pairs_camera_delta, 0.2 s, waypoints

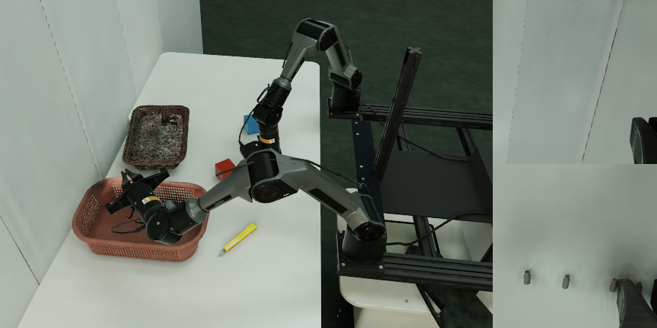R 82 14 1377, 11 69 72, -39 -63 67, 16. L -298 29 1084, -55 -51 66, -80 55 -24, 4. Camera 968, 1 -73 -69

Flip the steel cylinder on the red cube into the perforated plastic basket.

R: position x=-5 y=+1 z=+0 rotation rx=+0.0 ry=-0.5 rz=+0.2 grip=-1 | L: grip=-4
